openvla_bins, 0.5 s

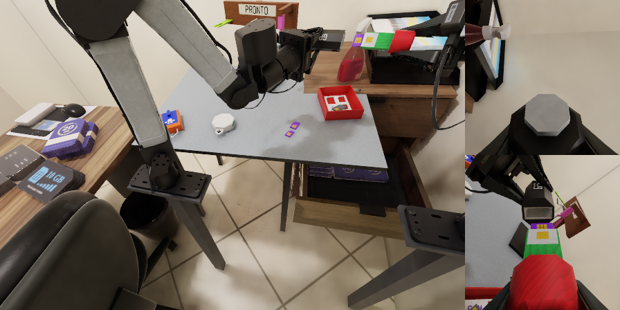R 342 -224 420, -75 -32 59, 21 -95 -24, 40. L 194 -267 490, 75 -60 29, -18 -61 -78, 40. Camera 438, -14 -67 -73

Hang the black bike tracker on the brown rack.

119 127 132 128 125 127 86 128 128 129 128 128 128 0
